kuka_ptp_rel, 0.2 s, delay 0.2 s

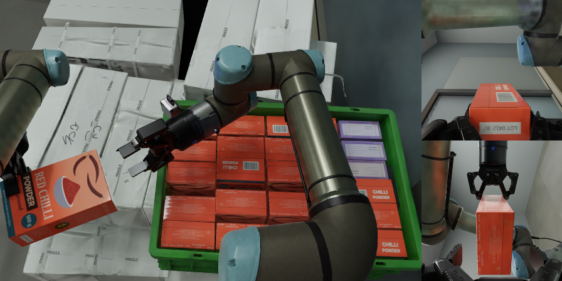R joints 108 -45 51 -6 -29 91, 416 215 340, -73 68 0, 0 -1 -100, 87. L joints 102 -63 82 -18 -114 91, 304 396 342, -81 -58 0, 0 0 -100, 59. Camera 113 -30 1061, 48 10 -87, 21 -98 0

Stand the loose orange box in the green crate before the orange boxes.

R: PTP_REL {A1 -0.25, A2 0.20, A3 -0.40, A4 0.15, A5 -0.23, A6 0.00}
R: GRIP(87.6)
L: GRIP(19.0)
